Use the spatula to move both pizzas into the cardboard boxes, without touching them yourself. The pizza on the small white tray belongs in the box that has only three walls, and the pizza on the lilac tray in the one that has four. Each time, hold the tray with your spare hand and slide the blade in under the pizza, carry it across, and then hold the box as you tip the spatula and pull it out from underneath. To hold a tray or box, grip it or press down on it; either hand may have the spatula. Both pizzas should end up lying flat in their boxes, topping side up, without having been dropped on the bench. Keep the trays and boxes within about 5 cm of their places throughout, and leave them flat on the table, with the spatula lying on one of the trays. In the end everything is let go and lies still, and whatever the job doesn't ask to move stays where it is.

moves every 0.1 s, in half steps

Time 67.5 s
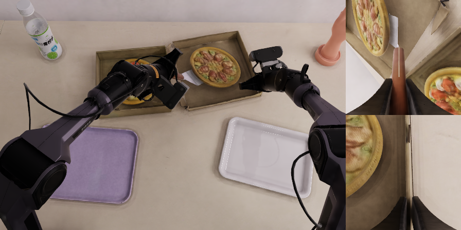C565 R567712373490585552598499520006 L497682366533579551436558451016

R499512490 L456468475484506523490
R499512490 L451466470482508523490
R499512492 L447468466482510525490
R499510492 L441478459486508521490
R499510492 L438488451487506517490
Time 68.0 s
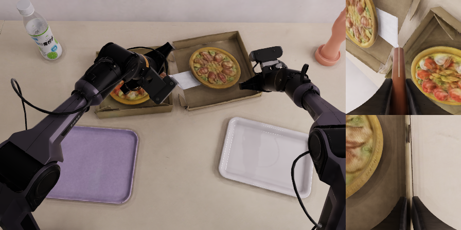C565 R567712373490585552598499520006 L488675362524587544427546449016

R499510492 L442488450489504513490
R500508494 L446490452491502513490
R500508494 L456492455493500509490
R500508496 L465492457494498504490
R500508496 L471496462496498502490
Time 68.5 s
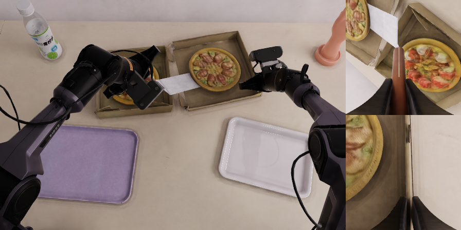C565 R567712373490585552598499520006 L480670356522588543426543449016

R500506496 L473498466496496500490
R500506496 L478500470
R500506496 L482502473498496500490
R500506496 L488504479
R500506496 L486510479496496500490
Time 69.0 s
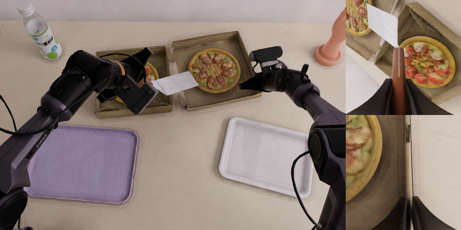C565 R567712373490585552598499520006 L477666353523586545428546448016

R500506496 L486512475494496502490
R500506496 L486514477494498502490
R500506496 L486512477
R500506496 L484512477496498502490
R500506496 L486514479494498502490
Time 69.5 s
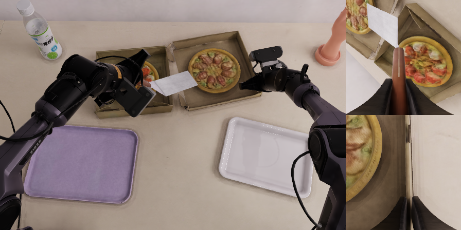C565 R567712373490585552598499520006 L476665351524585546430548447016

R500506496 L489516483494498502490
R500506496 L491518485494500504490
R500506496 L491518485492500505490
R500506496 L491518487492500505490
R500506496 L491518487492500505490
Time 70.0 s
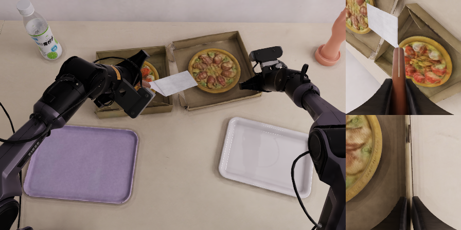C565 R567712373490585552598499520006 L476665350524585547431549447016

R500506496 L493516487494500504490
R500506496 L493512489494500504490
R500506496 L495508492
R500506496 L498502498
R500506496
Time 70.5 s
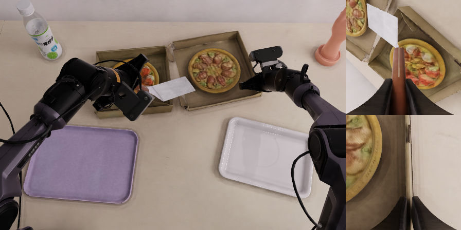C565 R567712373490585552598499520006 L475667348523587544430546445016

R500506496
R500506496
R500506496498500500521 L522496500506504496490
R500506496500500500521 L542494499511508491490
R498484500500500500514 L570488493517512487490
R497440518508500501500 L585484489519514482490
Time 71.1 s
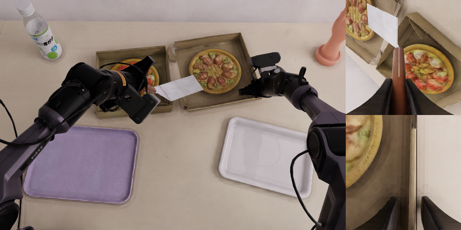C565 R567717369490588547598499521025 L479667348526585546430549449016

R498410520510500501500 L587482487519514480490
R498382524512502501500 L581482486519512480490
R500372532518504503500 L565484487515510485490
R500362546526504504507 L563486483513510485490
R498360552532504503507 L563488481513512485490
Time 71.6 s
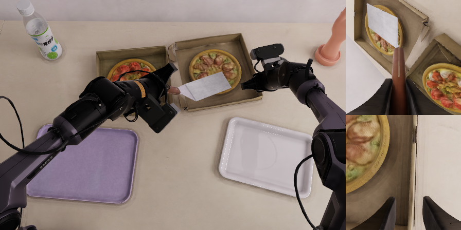C565 R567706369490589545597499523030 L495665344539576551432562461016

R498366554534504503500 L559490479511512485490
R500372550534504503500 L566494471511512483490
R498378548532504503500 L573498464511514481490
R497398540528504504500 L579506454509516481490
R499414532524504504500 L578510448509516481490
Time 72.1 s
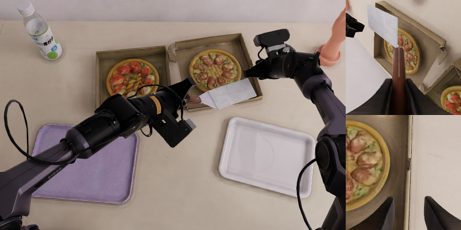C565 R567695374491584553597496523031 L506666338549570552434569470016

R498428526520504504500 L572518444505514482490
R498432526520504504500 L566526441503514484490
R498432526520504504500 L558534441503514486490
R498432526520504504500 L551540440501514490490
R498442524516504503500 L545546438501516490490
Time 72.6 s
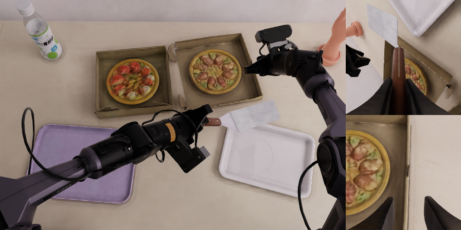C565 R567691375490582556597496523031 L517672325560565547438575477016

R499460518512502503500 L543548434499516492490
R499482508506502502500 L539548435499514492490
R500496502 L535548433497514490490
L528556444499510490490
L523566456501510490490
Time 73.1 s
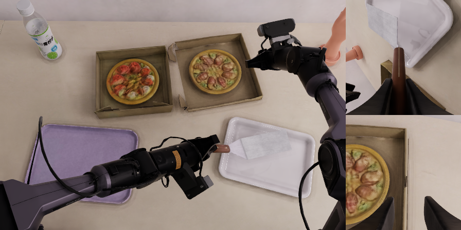C565 R566686377491579561598496521031 L523683312567563539438577482016

L516568475501504490490
L511564487503502488490
L508556493503502490490
L506550496503500490490
L506542496503500490490
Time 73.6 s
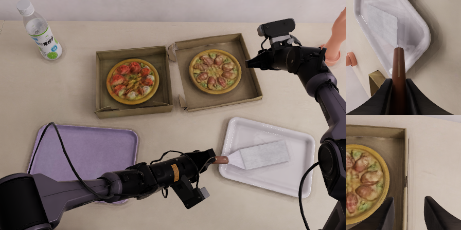C565 R566686377491579561598496521031 L523697308570560538442579483016

L504536498503500492490
L504528498503500492490
L502524498502500494490
L502518498
L502514498
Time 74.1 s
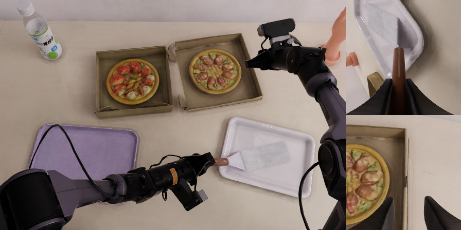C565 R566686377491579561598496521031 L524701308573556539445582484016

L500512498500500500540
L500510498500500500540
L500512498500500500532
L498514496498500502513
L496514496
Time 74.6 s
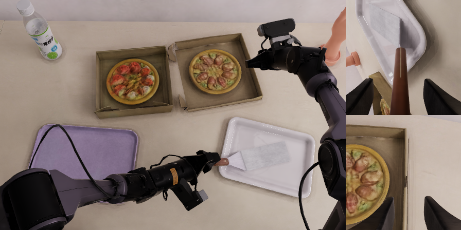C565 R566686377491579561598496521031 L524701308573555540446583485055

L496512496
L498508496
L500504498
L484490495
L465476491
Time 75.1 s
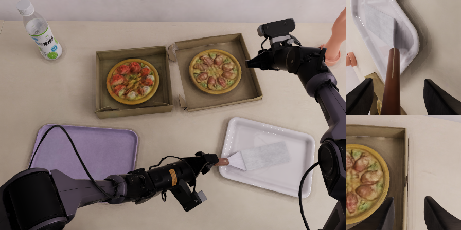C565 R566686377491579560598496521031 L522702307573556539445582484055

L447460488
L437448489
L439450491
L443456492
L453460494502500500500
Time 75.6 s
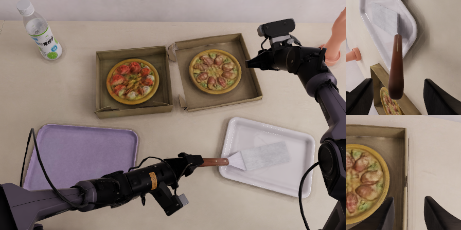C565 R566686377491579560598496521031 L512694304573556539446583484055

L461462495504500498500
L470468498
L480470500504500498500
L486472501504500498500
L490474503506500496500
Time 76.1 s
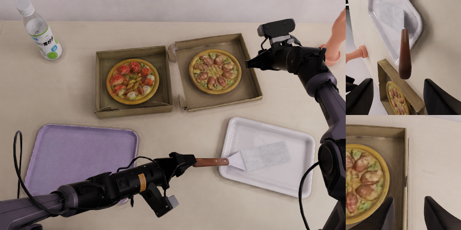C565 R566686377491579560598496521031 L508687303575553539448584486055

L490476503504498496500
L492478503504498496500
L492474505506498496500
L492476505506498496500
L494482504
